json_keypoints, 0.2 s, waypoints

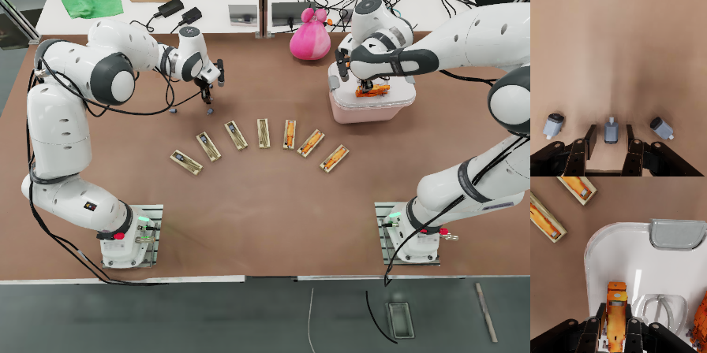R 477 -375 202, 1 -30 -95, 100 7 -1, 24. L 577 265 18, -1 0 -100, -100 -9 1, 38. Camera -233 21 1052, 38 -1 -93, -2 -100 0
{"right": {"points": [475.7, -339.1, 316.0, 455.4, -376.8, 201.8, 499.1, -373.8, 201.5]}, "left": {"points": [578.7, 264.9, 137.6, 548.6, 262.6, 17.9, 606.3, 268.0, 17.4]}}

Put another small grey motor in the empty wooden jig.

{"right": {"points": [475.6, -339.5, 313.2, 467.9, -375.1, 198.4, 488.2, -373.7, 198.4]}, "left": {"points": [578.3, 264.1, 132.7, 567.9, 263.1, 12.7, 587.8, 265.0, 12.6]}}
